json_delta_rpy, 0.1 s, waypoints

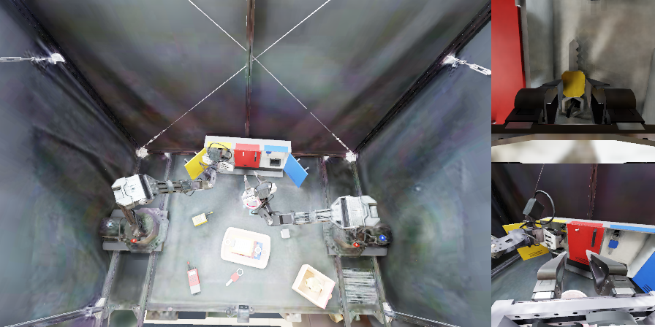R 212 -16 224, 91 41 -9, 41 -91 0, 40. L 361 105 188, 93 -32 -18, 32 95 -3, 27. Camera -177 9 1139, 44 0 -90, 2 -100 1

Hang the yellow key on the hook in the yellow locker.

{"right": {"position": {"x": -0.2, "y": -1.0, "z": 0.4}, "rotation": {"roll": 0.1, "pitch": -0.1, "yaw": -0.5}}, "left": {"position": {"x": 3.0, "y": 0.0, "z": -7.2}, "rotation": {"roll": 0.0, "pitch": -0.1, "yaw": -0.1}, "grip": 0.00}}
